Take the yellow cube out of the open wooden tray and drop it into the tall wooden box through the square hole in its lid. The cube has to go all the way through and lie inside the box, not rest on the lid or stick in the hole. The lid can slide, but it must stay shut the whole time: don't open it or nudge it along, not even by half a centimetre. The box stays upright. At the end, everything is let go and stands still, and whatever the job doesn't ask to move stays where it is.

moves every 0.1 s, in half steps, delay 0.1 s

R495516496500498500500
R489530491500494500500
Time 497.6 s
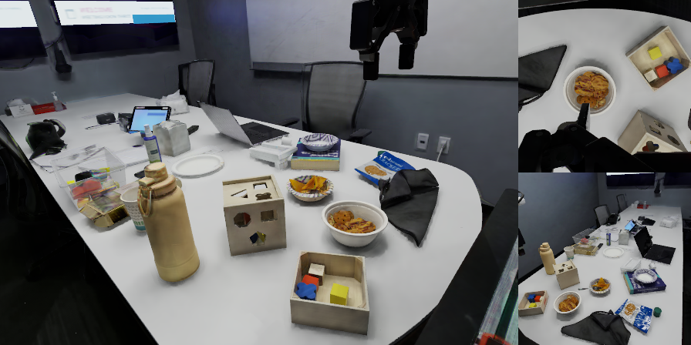C525 R547518363506600500418505443088e641431296

R480556485500490500492
R470576477499486503492
R463592472498482504487
R462598470499480506494
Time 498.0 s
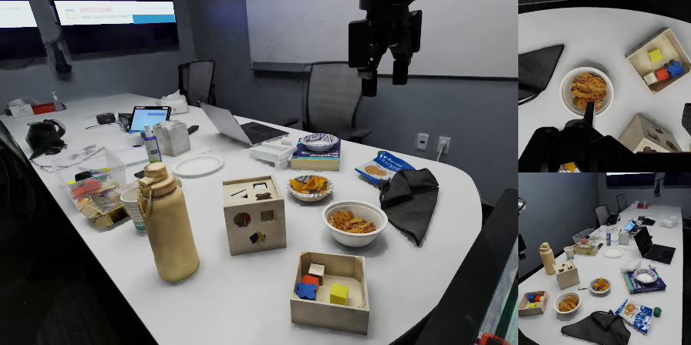C525 R545525362507600501421506440079e639429298

R466590472498480504495
R466588472498480504493
R465590471496478505493
R463592472497476507495
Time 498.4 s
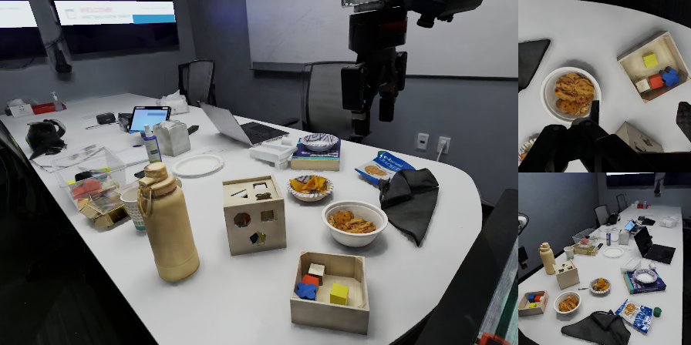C525 R540538358506600502426506433069e633426304

R465598471496476505493
R465600471496476505493
R465600471496476505493
R465600471496476505493
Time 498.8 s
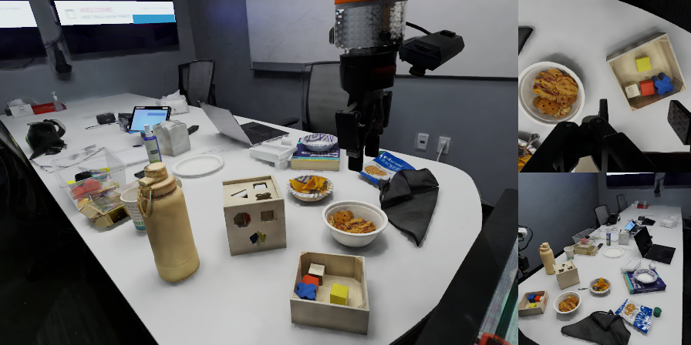C525 R536551355504600502434504425059e624422311

R467602469496476505492
R468600471495476503494
R470602474495476503500
R471604476497476502500
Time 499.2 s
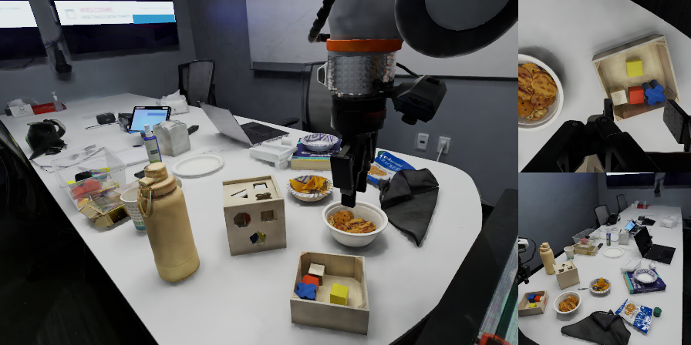C525 R532564351502600501442502419051e610419320

R472604481498478504500
R473602485497482502500
R474592487497488502500
R473582489495492503500
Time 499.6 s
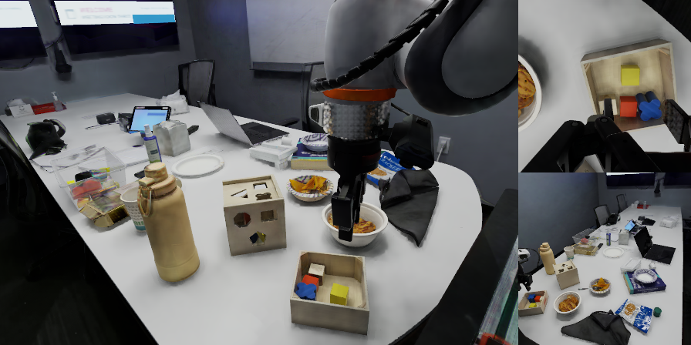C525 R530578348502600502453503412051e594421332

R475568493495496503500
R481552496
R484542494
R484532494
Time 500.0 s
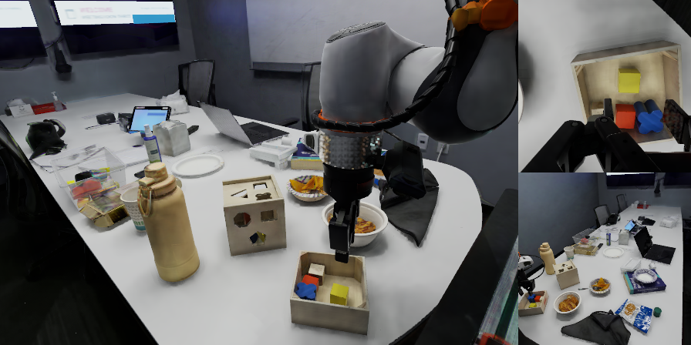C525 R529588348502600500456501410051e582425343

R485526493
R488522496
R489520498
R491520497
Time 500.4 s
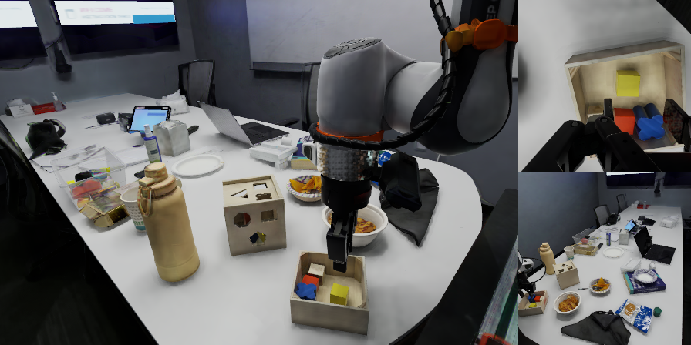C525 R528592347502600500456501410051e577428345

R492520498
R491514497
R492508498
R492502498
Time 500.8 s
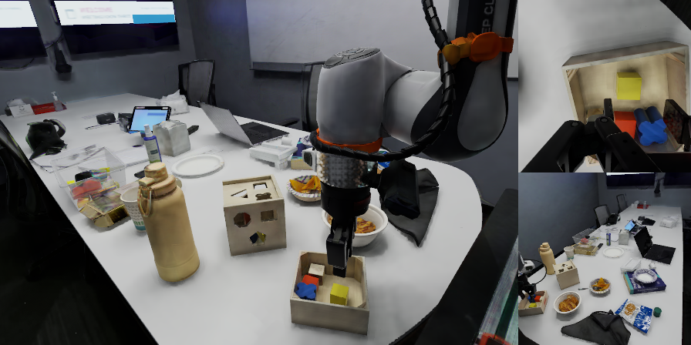C525 R528595347502600500456501410051e573430346

R492500498
R493498500
R492498498
R494498499
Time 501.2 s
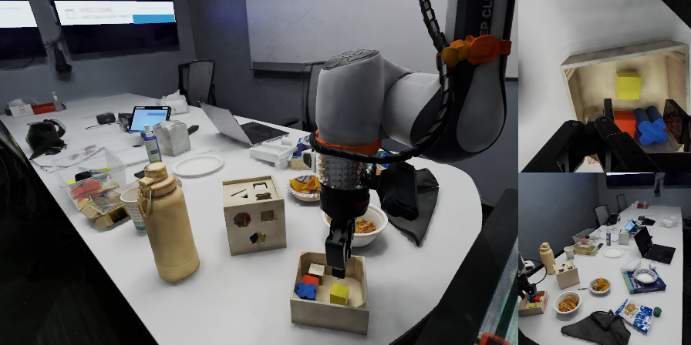C525 R527595347501600500456501410051e573430346

R497500499
R497500499
hold
hold
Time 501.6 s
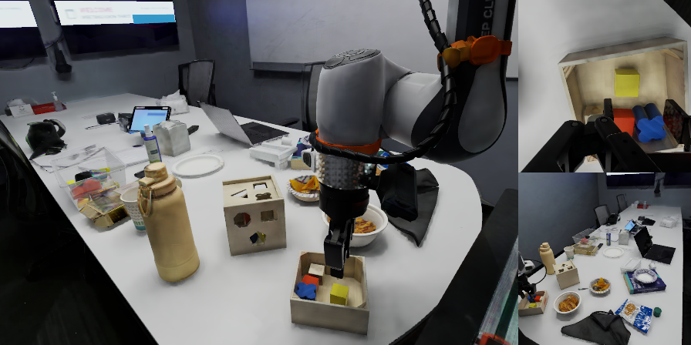C525 R527595347500600500455500411051e572430345

R500514500
R500528500500498500500
R500548500
R500562500
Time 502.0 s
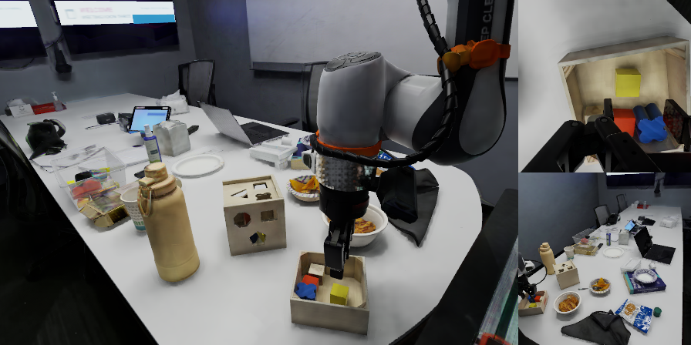C525 R527596347500600500455500410051e570432345

R499554498
R499554498
R497550499
R497546502
